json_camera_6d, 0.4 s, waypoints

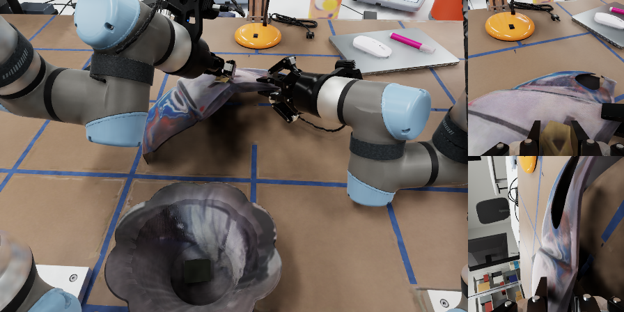R 64 -152 677, -61 -28 74, 14 88 45, 22. L -20 -177 660, 45 -3 89, 86 29 -43, 30. Camera 481, -1 -68 -73
{"right": {"position": [0.064, -0.152, 0.677], "rotation": [0.780, -0.377, 0.500, 0.137, 0.882, 0.452], "gripper": 0.022}, "left": {"position": [-0.020, -0.177, 0.660], "rotation": [0.243, -0.957, -0.157, 0.857, 0.288, -0.428], "gripper": 0.030}}

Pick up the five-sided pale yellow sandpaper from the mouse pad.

{"right": {"position": [0.064, -0.152, 0.677], "rotation": [0.780, -0.377, 0.500, 0.137, 0.882, 0.452], "gripper": 0.000}, "left": {"position": [-0.013, -0.169, 0.651], "rotation": [0.263, -0.948, -0.182, 0.858, 0.315, -0.405], "gripper": 0.000}}
